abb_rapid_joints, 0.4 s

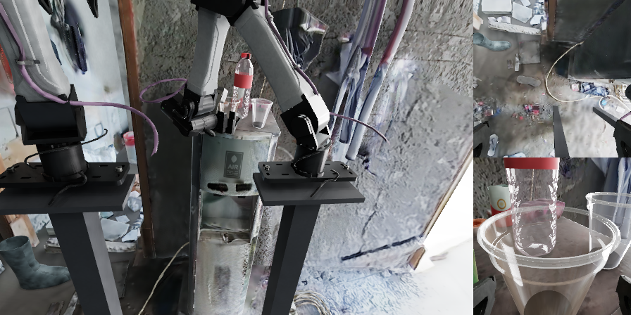R joints 46 132 55 11 87 66, 358 -99 42, 73 -68 -4, -68 -74 0, 90. L joints 14 76 90 -79 6 10, 276 278 305, 45 0 -89, 3 -100 1, 90. Camera -415 -1 286, 88 -16 -46, -14 -99 7
T_ROB_R: MoveAbsJ [46.1,131.8,54.7,10.9,87.2,66.0], vmax, fine, tool0;
T_ROB_R: g_MoveTo 89.6;
T_ROB_L: MoveAbsJ [13.5,75.5,90.3,-79.0,6.0,10.2], vmax, fine, tool0;
T_ROB_L: g_MoveTo 89.6;

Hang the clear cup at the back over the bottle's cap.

T_ROB_R: MoveAbsJ [44.5,132.2,56.3,10.6,87.3,65.9], vmax, fine, tool0;
